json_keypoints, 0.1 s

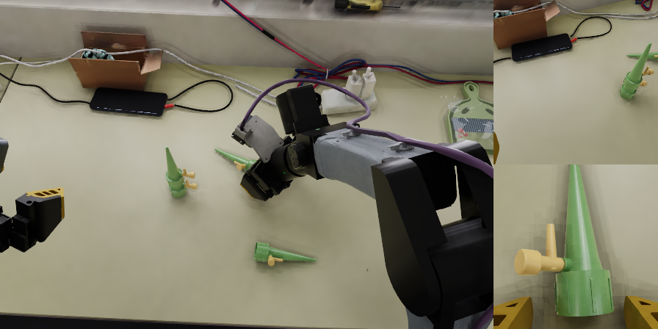R 416 17 17, 28 47 -84, 84 -54 -2, 50. L 259 317 215, 82 -31 -47, -34 -94 1, 93. Camera 1 7 699, 53 4 -84, 8 -100 0
{"right": {"points": [382.3, -40.1, 116.9, 387.0, 35.5, 17.5, 445.5, -2.4, 15.9]}, "left": {"points": [159.8, 353.6, 271.6, 239.3, 263.6, 215.4, 278.1, 369.7, 214.0]}}

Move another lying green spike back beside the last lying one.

{"right": {"points": [382.6, -39.5, 120.0, 388.7, 36.8, 21.1, 447.8, -1.8, 20.1]}, "left": {"points": [159.9, 353.6, 271.7, 239.4, 263.5, 215.5, 278.3, 369.6, 214.1]}}
